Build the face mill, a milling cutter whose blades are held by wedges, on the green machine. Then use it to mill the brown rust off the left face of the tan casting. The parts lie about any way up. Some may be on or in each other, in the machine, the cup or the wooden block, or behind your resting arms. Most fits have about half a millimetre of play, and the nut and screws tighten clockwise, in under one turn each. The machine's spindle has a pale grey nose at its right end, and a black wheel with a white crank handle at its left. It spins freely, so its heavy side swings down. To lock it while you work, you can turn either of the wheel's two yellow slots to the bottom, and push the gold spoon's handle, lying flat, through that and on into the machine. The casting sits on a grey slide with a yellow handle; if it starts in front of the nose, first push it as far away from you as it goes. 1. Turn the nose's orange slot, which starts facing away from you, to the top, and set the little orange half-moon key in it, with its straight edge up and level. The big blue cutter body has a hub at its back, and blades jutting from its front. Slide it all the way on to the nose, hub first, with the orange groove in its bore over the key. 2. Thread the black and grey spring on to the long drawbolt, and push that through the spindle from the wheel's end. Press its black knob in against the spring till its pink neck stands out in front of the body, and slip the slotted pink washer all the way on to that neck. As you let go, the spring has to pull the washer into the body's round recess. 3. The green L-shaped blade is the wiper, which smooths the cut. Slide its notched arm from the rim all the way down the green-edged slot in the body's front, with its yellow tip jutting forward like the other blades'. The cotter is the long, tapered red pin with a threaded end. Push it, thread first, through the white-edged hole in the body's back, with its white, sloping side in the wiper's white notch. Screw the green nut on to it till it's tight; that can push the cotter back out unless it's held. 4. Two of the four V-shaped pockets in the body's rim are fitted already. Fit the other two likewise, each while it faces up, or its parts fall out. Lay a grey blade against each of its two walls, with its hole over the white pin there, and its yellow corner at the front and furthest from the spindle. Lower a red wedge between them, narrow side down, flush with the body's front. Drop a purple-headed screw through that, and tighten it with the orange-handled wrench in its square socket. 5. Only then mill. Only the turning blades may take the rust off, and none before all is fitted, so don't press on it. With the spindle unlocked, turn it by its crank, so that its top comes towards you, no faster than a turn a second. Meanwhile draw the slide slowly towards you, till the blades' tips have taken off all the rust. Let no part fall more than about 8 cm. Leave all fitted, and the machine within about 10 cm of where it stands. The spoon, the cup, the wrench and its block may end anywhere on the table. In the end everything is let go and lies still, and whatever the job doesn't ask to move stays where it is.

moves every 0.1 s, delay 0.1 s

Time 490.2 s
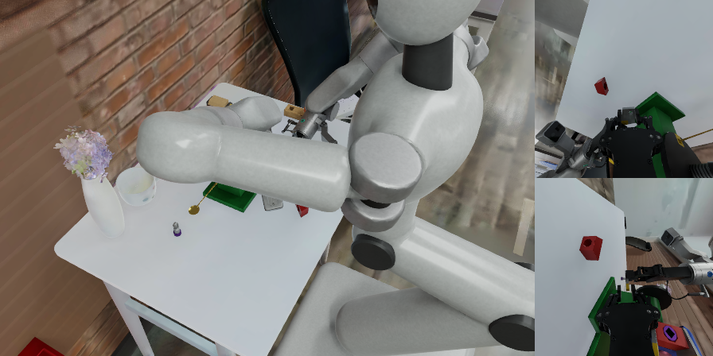C547 R502726460447523418487403481023e594657531 L501726453512597519403516481031e470618381

R495500494
R496500496
R498499498499500500477
R499499499499501500477
R499499500500500500487
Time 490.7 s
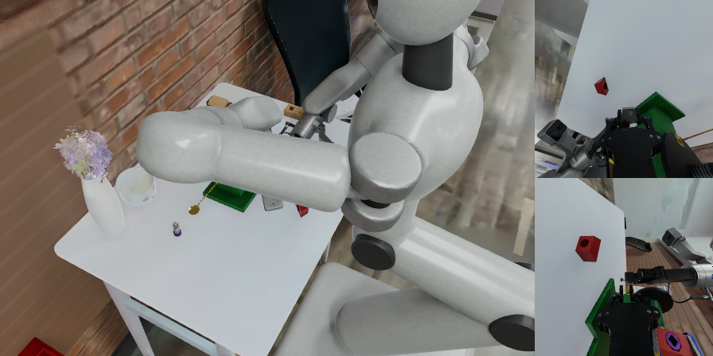C547 R500726458447522418488402482007e593658531 L501726453512597519403516482031e470618381

R500501501500500500494
R500501501500500500494
R500501501500500500494
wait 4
L500500499500501500518
L500500499500501500518
